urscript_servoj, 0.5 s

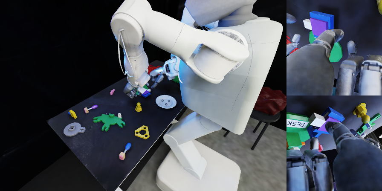R joints 113 -7 -61 111 -42 -57 -35, 395 12 84, 12 37 -92, -98 17 -7, 28, tips -47 -75 201, -45 -112 201, -26 -75 100, -5 -78 93, 13 -85 83. L joints 121 -22 -71 105 -11 -27 -18, 407 133 66, -19 -38 -91, 79 50 -37, 18, tips -41 82 194, -41 107 194, -25 77 99, -4 79 94, 15 84 84. Camera -80 660 622, 51 -60 -62, -77 -64 0
servoj([1.9748, -0.1217, -1.0678, 1.9294, -0.7415, -0.9939, -0.6061]) # right
rq_move(180) # right
set_thumb([-0.047, -0.075, 0.201]) # right
set_index([-0.045, -0.112, 0.201]) # right
set_middle([-0.026, -0.075, 0.100]) # right
set_ring([-0.005, -0.078, 0.093]) # right
set_little([0.013, -0.085, 0.083]) # right
servoj([2.1131, -0.3819, -1.2318, 1.8405, -0.1973, -0.4661, -0.3069]) # left
rq_move(207) # left
set_thumb([-0.041, 0.082, 0.194]) # left
set_index([-0.041, 0.107, 0.194]) # left
set_middle([-0.025, 0.077, 0.099]) # left
set_ring([-0.004, 0.079, 0.094]) # left
set_little([0.015, 0.084, 0.084]) # left

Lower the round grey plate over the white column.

servoj([1.9857, -0.1032, -1.0813, 1.9294, -0.7028, -1.0068, -0.5839]) # right
rq_move(173) # right
set_middle([-0.026, -0.076, 0.100]) # right
servoj([2.1685, -0.4311, -1.2634, 1.8945, -0.1911, -0.5320, -0.3229]) # left
rq_move(146) # left
set_thumb([-0.045, 0.073, 0.197]) # left
set_index([-0.045, 0.118, 0.198]) # left
